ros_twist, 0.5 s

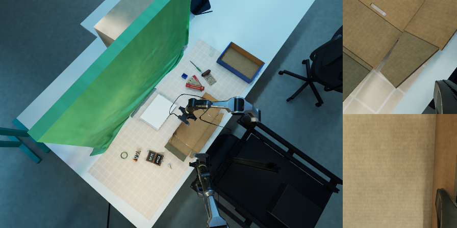R 374 -4 55, -3 20 -98, 100 3 -3, 2. L 120 177 62, 22 -26 -94, -78 -63 -1, 0. Camera 319 238 1218, 13 -16 -98, -78 -63 0

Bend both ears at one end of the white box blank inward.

right_twist: {linear: {x: 0.000, y: 0.000, z: 0.000}, angular: {x: 0.00, y: 0.00, z: 0.00}}
right_gripper: {position: 0.000}
left_twist: {linear: {x: 0.066, y: 0.003, z: -0.013}, angular: {x: 0.16, y: 0.17, z: 0.16}}
left_gripper: {position: 0.000}
